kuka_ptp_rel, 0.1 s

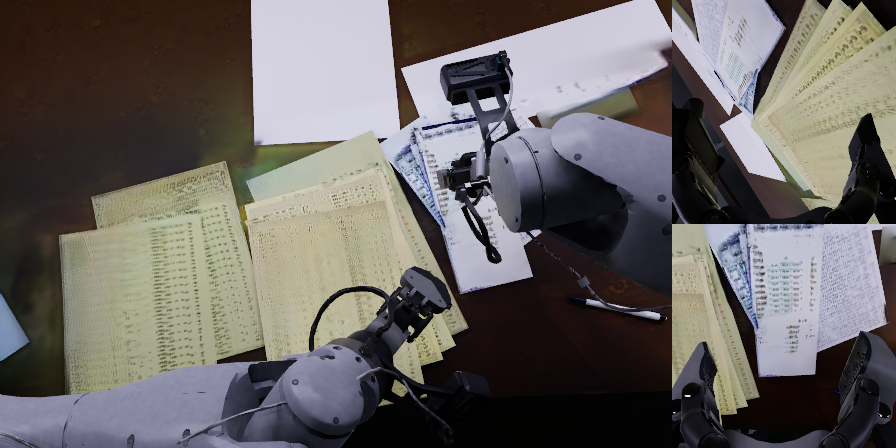R joints 25 -49 -26 -100 20 45 49, 502 -178 144, 39 1 -92, 18 -98 7, 104. L joints 33 -65 -11 -120 85 -38 -61, 336 -80 98, 45 -50 -74, -57 48 -67, 106. Camera 246 11 834, 27 -1 -96, -4 -100 0

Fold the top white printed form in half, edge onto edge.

R: PTP_REL {A1 0.11, A2 1.16, A3 0.14, A4 -0.77, A5 -0.23, A6 -0.87, A7 -0.72}
R: GRIP(120.4)
L: PTP_REL {A1 -1.13, A2 0.19, A3 0.76, A4 -0.21, A5 -1.15, A6 0.78, A7 -0.46}
L: GRIP(120.6)
